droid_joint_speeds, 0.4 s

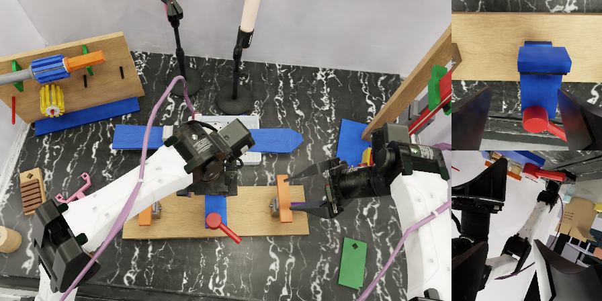R joints -3 94 82 -80 -51 59, 276 -168 242, 2 77 -64, -88 -29 -37, 51. L joints -45 120 114 -77 -12 -51, 294 14 143, 24 4 -97, 12 -99 -2, 73. Camera 57 -41 893, 41 3 -91, 10 -100 1

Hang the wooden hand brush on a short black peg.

[0.00, 0.00, 0.00, 0.00, 0.00, 0.00, 0.44, 0.21, -0.51, -0.57, 0.13, 0.00, 0.13, 0.19]
